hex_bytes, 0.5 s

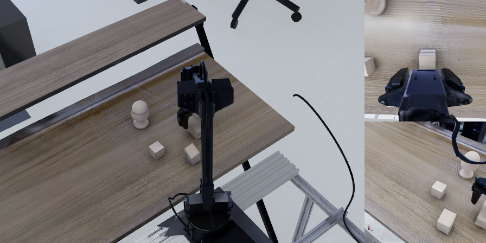R 25 978 918, 0 100 0, 77 0 64, 55. Camera 1032, 0 73 68, 100 0 0

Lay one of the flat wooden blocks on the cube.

7F98148527FD7CF7FB000
